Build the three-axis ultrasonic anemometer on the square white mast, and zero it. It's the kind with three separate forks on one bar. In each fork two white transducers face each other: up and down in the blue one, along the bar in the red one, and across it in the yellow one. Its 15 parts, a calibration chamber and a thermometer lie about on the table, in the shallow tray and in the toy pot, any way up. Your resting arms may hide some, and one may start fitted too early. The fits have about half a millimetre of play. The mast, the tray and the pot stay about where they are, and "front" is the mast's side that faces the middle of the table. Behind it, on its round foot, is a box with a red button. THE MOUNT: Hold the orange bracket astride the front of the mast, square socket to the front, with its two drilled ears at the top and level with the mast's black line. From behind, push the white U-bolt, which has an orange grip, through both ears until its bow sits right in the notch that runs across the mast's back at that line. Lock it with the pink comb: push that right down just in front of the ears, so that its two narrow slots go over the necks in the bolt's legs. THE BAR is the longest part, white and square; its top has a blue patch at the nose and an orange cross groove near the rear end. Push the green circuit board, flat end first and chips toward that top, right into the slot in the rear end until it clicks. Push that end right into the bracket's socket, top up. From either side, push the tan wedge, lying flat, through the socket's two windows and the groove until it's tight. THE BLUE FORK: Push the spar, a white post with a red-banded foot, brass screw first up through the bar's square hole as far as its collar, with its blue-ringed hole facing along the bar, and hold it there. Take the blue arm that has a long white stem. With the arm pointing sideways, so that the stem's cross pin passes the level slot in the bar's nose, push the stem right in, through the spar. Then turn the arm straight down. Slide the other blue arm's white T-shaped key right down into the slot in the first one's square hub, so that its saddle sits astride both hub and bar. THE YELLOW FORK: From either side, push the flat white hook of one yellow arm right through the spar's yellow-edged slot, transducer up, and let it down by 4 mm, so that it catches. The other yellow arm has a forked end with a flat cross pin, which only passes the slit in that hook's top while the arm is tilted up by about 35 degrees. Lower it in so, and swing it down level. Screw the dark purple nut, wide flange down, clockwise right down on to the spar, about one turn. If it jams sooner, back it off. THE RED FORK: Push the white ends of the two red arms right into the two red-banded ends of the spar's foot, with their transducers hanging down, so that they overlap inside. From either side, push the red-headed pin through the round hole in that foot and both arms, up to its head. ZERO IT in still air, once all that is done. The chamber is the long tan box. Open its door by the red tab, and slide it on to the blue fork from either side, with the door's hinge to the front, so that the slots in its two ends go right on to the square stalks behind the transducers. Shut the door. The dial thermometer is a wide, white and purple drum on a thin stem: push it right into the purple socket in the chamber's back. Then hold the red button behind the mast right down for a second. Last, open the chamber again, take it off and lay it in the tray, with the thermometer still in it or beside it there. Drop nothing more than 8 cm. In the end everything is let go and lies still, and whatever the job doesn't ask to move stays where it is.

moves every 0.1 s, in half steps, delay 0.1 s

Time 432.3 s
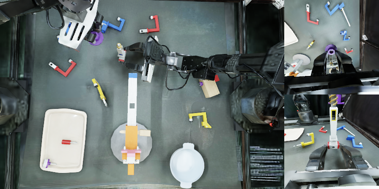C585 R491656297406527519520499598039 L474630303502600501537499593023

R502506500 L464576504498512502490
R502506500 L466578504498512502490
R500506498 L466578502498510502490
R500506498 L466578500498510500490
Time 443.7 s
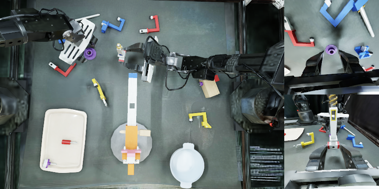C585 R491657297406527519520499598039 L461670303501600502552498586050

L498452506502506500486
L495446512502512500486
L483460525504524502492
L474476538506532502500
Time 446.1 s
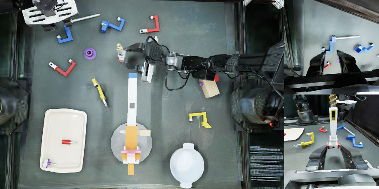C585 R491657297406527519520499598039 L441659323496599510597501526037

hold
L500502504
L500500504
L498502504
L498502504
L500502504
hold
L500500504
L498502504
L498518508502498504500
L497530512502494508500
L498530508500494508500
L498534508500494508500
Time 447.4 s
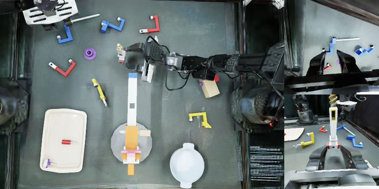C585 R491657297406527519520499598039 L440661324494599512596503528037

L502532508502496508500
L502534508502496508500
L504526506502498506500
L504524504
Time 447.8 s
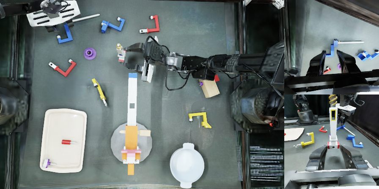C585 R491657297406527519520499598039 L440665325489599513595506532037

L504522506
L504522504
L500524502
L500526502
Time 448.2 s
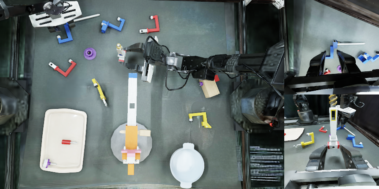C585 R491657297406527519520499598039 L440667326489598514595506532037

L498524500
L496520498
L496516496
L496516496
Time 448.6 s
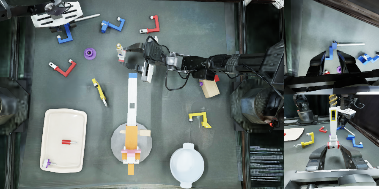C585 R491657297406527519520499598039 L441668326490598515595505531037

L496516496
L496516496
L496516496
L496516496
L494516496
L496514496
L494514496
L494516494496500504500
L496514496
L496514496
L496514496
L496514496
L496514496
L496514496
L496514496
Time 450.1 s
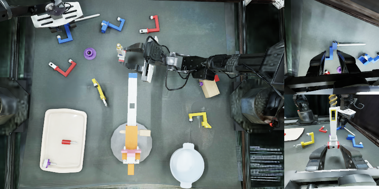C585 R491657297406527519520499598039 L440668326489598514595506532037

L496514496
L498514496
L496514496
L498512498
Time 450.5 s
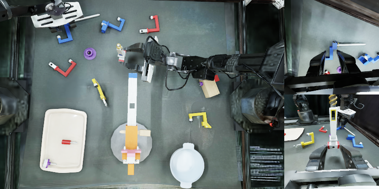C585 R491657297406527519520499598039 L440668326489598514595506532037

L498510498
L498506498
L498506498
L498506500498500498500
L498508498496500496500
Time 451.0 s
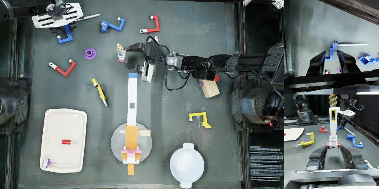C585 R491657297406527519520499598039 L440669326489598514595507532037

L498506498
L496504500
L496504500
L494506498
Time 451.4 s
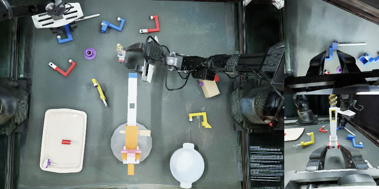C585 R491657297406527519520499598039 L441670326490599512595505532037

L496504500
L496504500
L496504500
L496504500
L496504500
L496504500
L494504500
L494506498
L496504500
L494504500
L494504500
L494504500498500502463
L496504500500500502463
L496504500500500502477
